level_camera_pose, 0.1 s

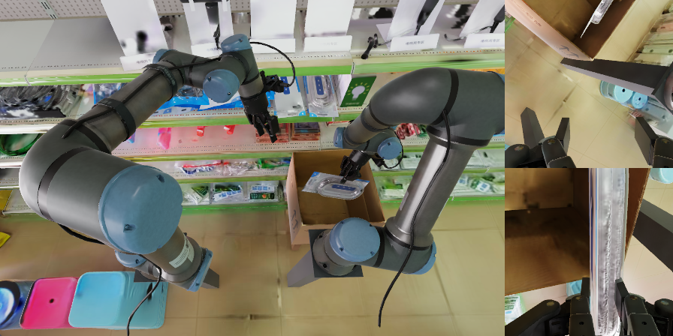R 374 1060 493, -37 85 -37, 12 -35 -93, 24. L 35 725 497, 29 91 -31, 60 -42 -68, 61. Camera 953, -2 89 46, 100 2 0
R593765373463585463512465407024 L509681374529591469560458432061

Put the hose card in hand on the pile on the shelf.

R592764373459582461513463408000 L512683374529590467558456431061
